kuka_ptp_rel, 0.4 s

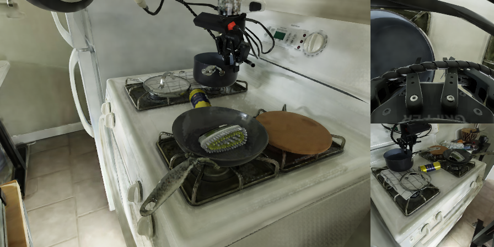R joints 3 45 11 -58 -10 113 15, 796 128 118, 17 0 -98, -3 -100 -1, 41. Camera 234 -372 351, 51 68 -53, 81 -59 3

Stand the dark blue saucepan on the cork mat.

PTP_REL {A1 0.00, A2 0.14, A3 -0.09, A4 -0.37, A5 0.02, A6 0.49, A7 0.01}
GRIP(39.9)
